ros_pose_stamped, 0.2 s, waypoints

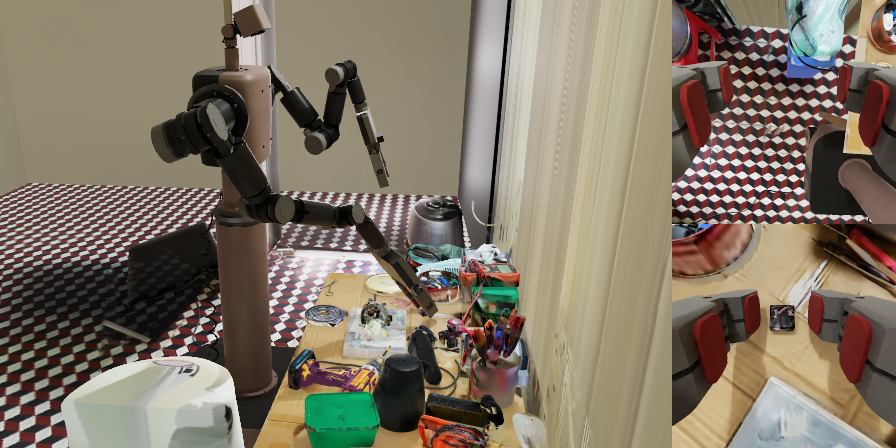R 581 -61 23, 51 29 -81, 50 -87 0, 52. L 431 413 288, 32 -1 -95, -1 -100 0, 106. Camera 484 -1778 915, -10 93 -34, 99 10 0
right_pose: {position: {x: 0.5808, y: -0.0613, z: 0.0229}, orientation: {x: -0.919, y: -0.246, z: -0.296, w: 0.078}}
right_gripper: {position: 0.0520}
left_pose: {position: {x: 0.4313, y: 0.4126, z: 0.2878}, orientation: {x: 0.987, y: -0.003, z: 0.163, w: 0.003}}
left_gripper: {position: 0.1060}

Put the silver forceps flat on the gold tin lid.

right_pose: {position: {x: 0.5795, y: -0.0619, z: 0.0314}, orientation: {x: -0.917, y: -0.249, z: -0.300, w: 0.080}}
right_gripper: {position: 0.0585}
left_pose: {position: {x: 0.4311, y: 0.4125, z: 0.2876}, orientation: {x: 0.987, y: -0.003, z: 0.163, w: 0.003}}
